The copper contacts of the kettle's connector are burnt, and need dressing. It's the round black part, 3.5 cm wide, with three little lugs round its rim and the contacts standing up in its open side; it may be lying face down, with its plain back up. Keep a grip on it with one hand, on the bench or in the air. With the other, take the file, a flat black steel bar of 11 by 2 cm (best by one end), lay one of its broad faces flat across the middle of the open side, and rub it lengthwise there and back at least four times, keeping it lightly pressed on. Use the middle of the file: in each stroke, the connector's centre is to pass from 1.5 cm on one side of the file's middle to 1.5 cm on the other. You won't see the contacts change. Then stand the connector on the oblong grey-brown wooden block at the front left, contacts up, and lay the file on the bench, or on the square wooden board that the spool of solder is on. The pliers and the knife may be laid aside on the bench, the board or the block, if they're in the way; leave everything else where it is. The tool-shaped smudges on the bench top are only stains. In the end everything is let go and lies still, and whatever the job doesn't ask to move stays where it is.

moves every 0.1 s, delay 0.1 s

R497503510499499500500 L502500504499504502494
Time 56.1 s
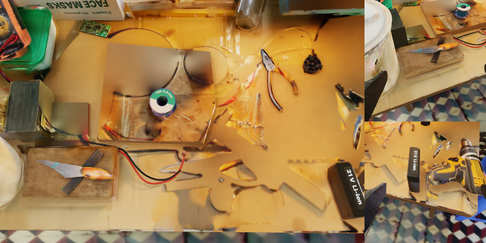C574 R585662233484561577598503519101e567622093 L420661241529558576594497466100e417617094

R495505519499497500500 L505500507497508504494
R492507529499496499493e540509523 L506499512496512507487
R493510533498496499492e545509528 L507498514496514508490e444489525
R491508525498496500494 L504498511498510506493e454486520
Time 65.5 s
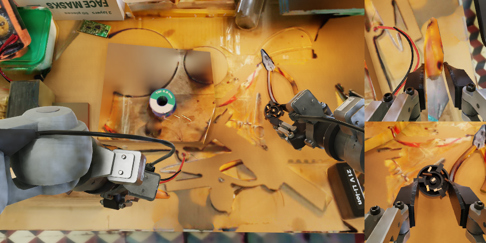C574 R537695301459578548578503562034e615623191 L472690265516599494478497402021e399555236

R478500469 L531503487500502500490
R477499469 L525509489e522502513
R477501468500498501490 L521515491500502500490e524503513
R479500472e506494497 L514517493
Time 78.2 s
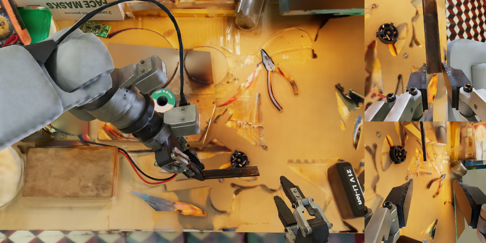C574 R534673263473551582514418555048e631590186 L500681271550576459503451413017e415566246

R501501497502498498500 L510498505499503499490e508510503
R502501498502499498500 L509498503
R502501499502499498500 L510498503499502499490
R501502498 L508498502
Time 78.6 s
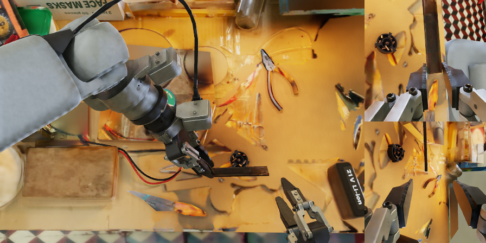C574 R535672262472548583510416553048e632590186 L504680272549575456499449414017e419570248

R502502499501499498500 L508499503500502499490
R502501499502499498500 L508498502500502498490
R502502499 L506499502
R502502500 L503499502
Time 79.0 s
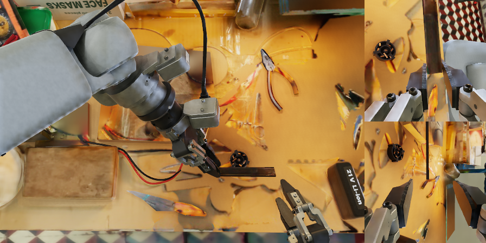C574 R534672262472547584508414551048e632590186 L506680272549574454496449414017e422571249

R502502500 L502499501
R502502500 L502499500
L502499500
hold
hold
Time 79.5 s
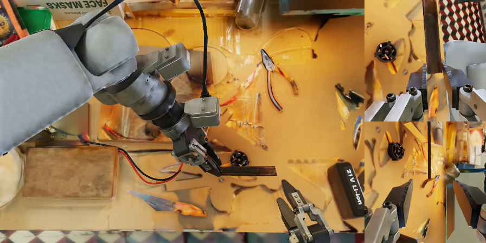C574 R535672262472547584508414551048e631590186 L506680273549574454496449414017e423571249

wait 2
R499505507500500500487
R498509513500500500487
R496510516500500501480
R496508514500500501486
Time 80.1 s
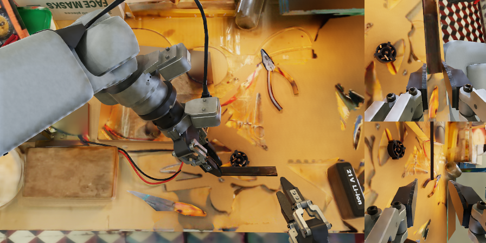C574 R535675264472547584508414551037e631591187 L507680272549574454496449414017e423571249

R497506512501500500492
R497504509
R497503506
R497502505
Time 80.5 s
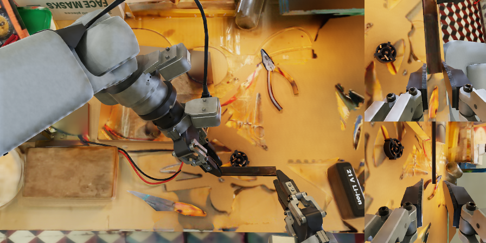C574 R534678269472547584508414551025e629593191 L507680272549574454496449414017e423571249

R496502505
R496502506
R496502506
R496502506
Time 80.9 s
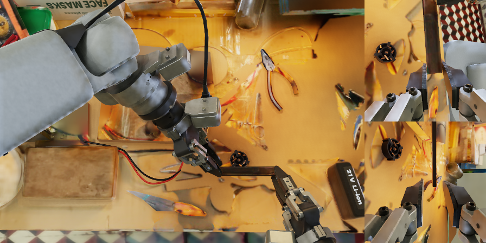C574 R534679271472547584508414550025e628594192 L507680272549574454496449414017e423571249

R497501504500500501475
R498500502500500501475
R498499501500500501485
R498499500
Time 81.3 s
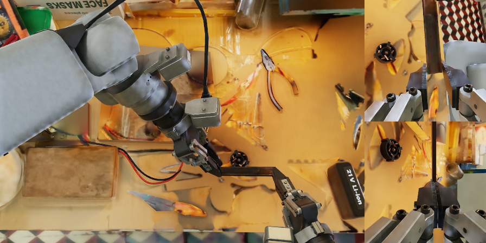C574 R533679272472547584508414550004e628595193 L507680272549574454496449414017e423571249

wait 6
L499500501499500500519
L499500501499500500519
L500501500500500500516
L500501499500500500506
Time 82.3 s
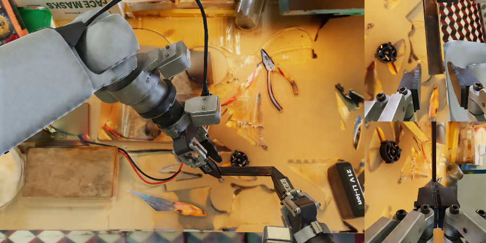C574 R533679272472546584509414551004e628595193 L507679273549574454496449414032e423571249

hold
hold
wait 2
R508501500 L495493504
R516500500 L490485508
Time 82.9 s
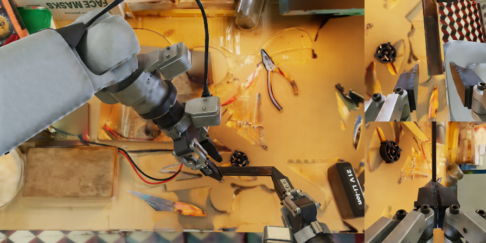C574 R533679272471546584509414550004e628595192 L507679272549573453495448415035e422571249

R523498504502498499497 L488485515505497499509
R525495510505495500497 L488488518509494498509
R525495513507494500497 L497499509511492495508
R523496514507494499497 L507508502513491494500
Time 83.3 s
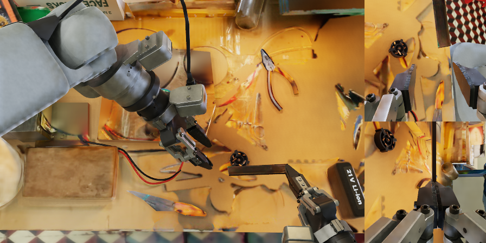C574 R539678273467543584508413548004e631590188 L503675278552575460499454411042e417567247

R519495514507494499497 L510514494512491494500
R520493515508494500497 L512515493512491493500e469514485
R520494514508494500497 L511516494512491493500e472518485
R521495515507494499497 L511516493512491493500
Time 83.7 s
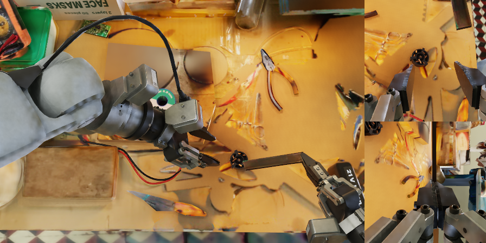C574 R546675278457533584503407538004e633587184 L506681281564576487511475404045e403570241

R514497510504497500497 L508509493507495496500
R513497510504498500497 L506508493505496497500
R510496508505496500497 L506509501508495496500
R513497509505496499497e501502496 L505512496507495496500
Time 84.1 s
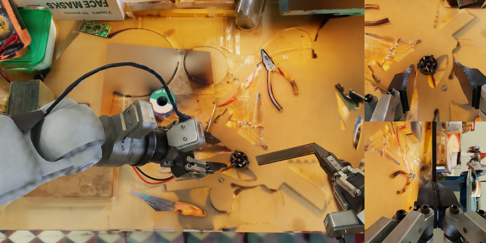C574 R551673281451527583501405531004e633586183 L509686281570572504519487403045e398574238

R509498506503498500497e501502496 L503508495504497498500e501501501
R506499504 L503505496503497499505e503497503
R502500501 L503505499505497499505
L504506497504498498500
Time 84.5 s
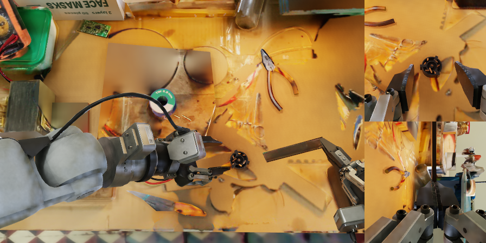C574 R554673283449524583500404528004e633587182 L510689281572569513525493403047e397577237

L503508496503498498500
L501507498504497498500e505501503
L502507498504497498500e507499504
L501505496
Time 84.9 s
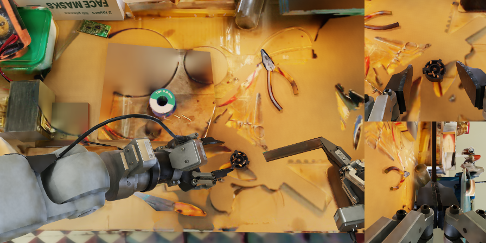C574 R554673283449524583500404528004e633587182 L511691281573565520528498404049e397579237

L501501498
hold
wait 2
L504506500
L507513501
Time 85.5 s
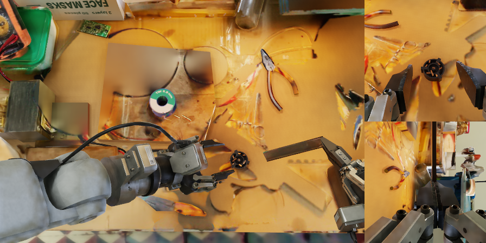C574 R554673283449524583500404528004e633586182 L511692280573564522529499404049e398579238

L509519502
L509519504e521507511
L508516504e521503511
L504515503
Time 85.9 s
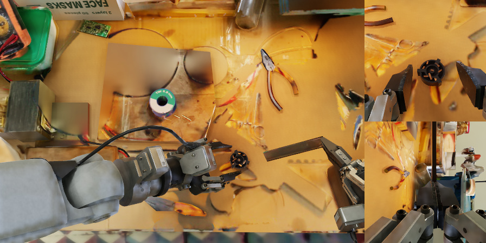C574 R554673283449524583500404528004e633586182 L516698280574564521529499404049e404583241

L501513504
L502511502
L502509501e514498507
L502506501e516494508
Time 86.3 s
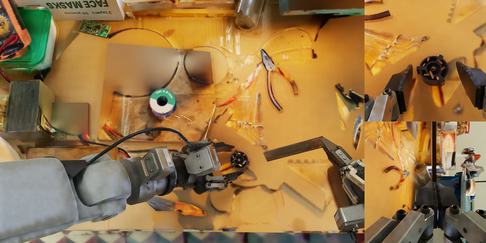C574 R554673283449524583500404528004e633586182 L517703281573564521529499404049e408585243

L500506501
L499506503
L500507503
L501506500e511498505
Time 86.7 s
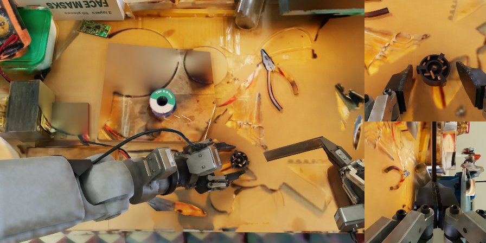C574 R554673283449524583500404528004e633586182 L518705282573564522529499404049e413584245

L500503500500500500460e510496504
L499501501501500501460
L498500503501499501461
L500500501500500501466
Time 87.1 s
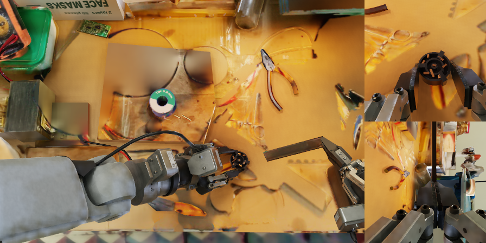C574 R554673283449524583500404528004e633586182 L518706282573564522529499404035e416584246

L500500499500501500466
L500500500500500500466
hold
hold
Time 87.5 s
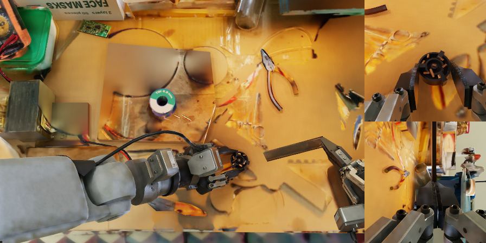C574 R554673283449524583500404528004e633586182 L518706282573565522529500404034e416583246

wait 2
R488495499 L500491500
R475490499 L500483500
R463484498 L500476499499501499490
R459481498 L501474497497501499490
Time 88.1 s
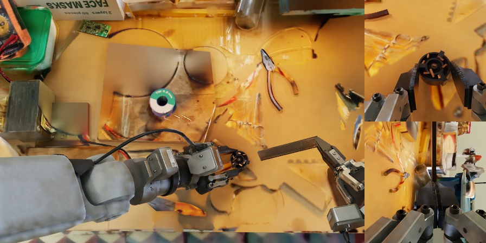C574 R549671283450525583499404528004e633587183 L518703281573565521529499404034e414580246

R460481497 L502472497496501498490
R474487497 L503481498
R496501496 L502481493494502498490e497485499
R514514496 L503476483488504497490e494483497
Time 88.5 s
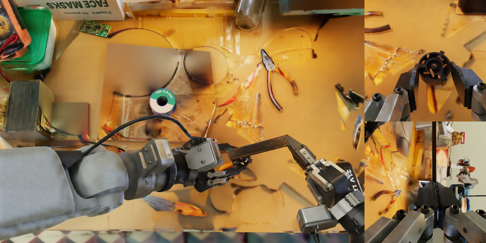C574 R538666283449524583500404527004e632588186 L518694279575565516527493404034e411574245

R513523493e500508495 L503469484488505496490
R505524491e498512497 L503471486488504495490
R499514493 L503481492493503496490
R489507494 L500493500
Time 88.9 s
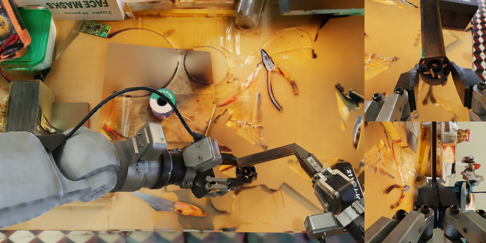C574 R542673280449524583500404528004e631591185 L519684272578562500520474405034e409569244

R482503495 L499498503
R478502493 L500499502
R485500494 L500499502
R488501495 L500499502
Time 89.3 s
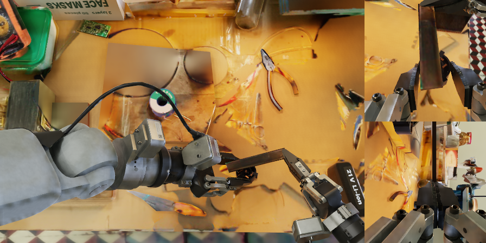C574 R537675279450524583500404527004e630594187 L519683272579562499519474406034e408568244

R488502495 L500499502
R487501494
R489501495
R490501496
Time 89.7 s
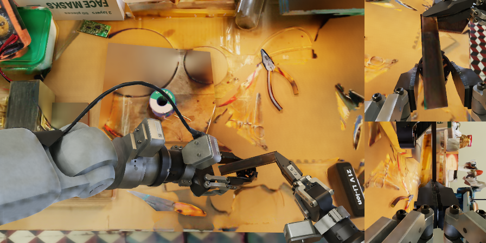C574 R534676278450524583500404527004e629595188 L519683272579561499520474405034e408568244

R490501496
R490500496
R490500496
R493500496
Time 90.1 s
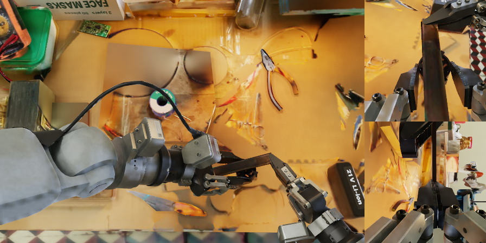C574 R532676277450524583499404527004e629596189 L519683272579561499520474405034e408568244

R496500497
R497500498
R497499498
R497499498
R497500499
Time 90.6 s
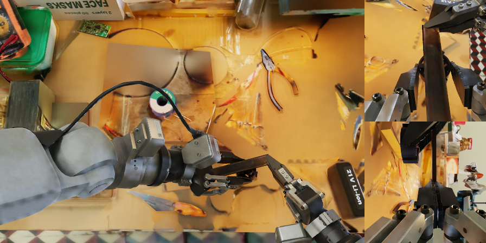C574 R531676277450524583500404528004e629597189 L519683272579561499520474405034e408568244

hold
hold
hold
hold
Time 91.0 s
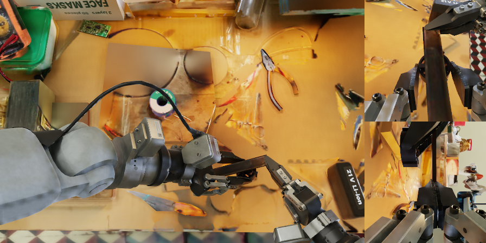C574 R530676277449524583500404528004e628597190 L519683272579561499520474405034e408568244

R504505499500500498497
R507509498501499496497
R508510499502498493497
R510509501502498491497
R514503504502499493497
